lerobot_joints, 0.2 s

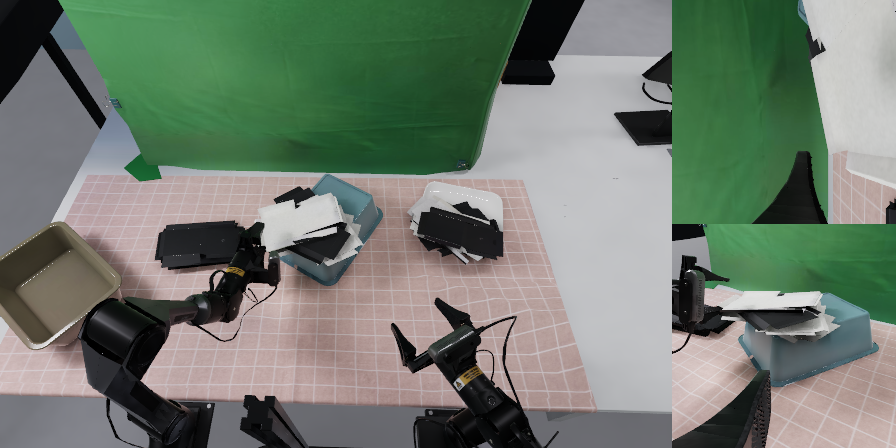R joints 30 11 -7 0 8 0, 174 -195 220, 85 50 -16, 51 -86 0, 100. L joints -27 98 -32 -17 -49 98, 402 158 137, 95 -21 -24, -24 5 -97, 59. Camera -101 -39 941, 56 1 -83, 2 -100 0
{"right_j1.pos": 30.0, "right_j2.pos": 11.4, "right_j3.pos": -7.2, "right_j4.pos": 0.0, "right_j5.pos": 7.7, "right_j6.pos": -0.1, "right_grip.pos": 100, "left_j1.pos": -26.8, "left_j2.pos": 97.8, "left_j3.pos": -31.6, "left_j4.pos": -17.3, "left_j5.pos": -49.0, "left_j6.pos": 98.2, "left_grip.pos": 59}

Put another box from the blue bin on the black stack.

{"right_j1.pos": 30.0, "right_j2.pos": 11.4, "right_j3.pos": -7.2, "right_j4.pos": 0.0, "right_j5.pos": 7.7, "right_j6.pos": -0.1, "right_grip.pos": 100, "left_j1.pos": -26.6, "left_j2.pos": 99.2, "left_j3.pos": -31.1, "left_j4.pos": -16.1, "left_j5.pos": -52.0, "left_j6.pos": 95.8, "left_grip.pos": 37}
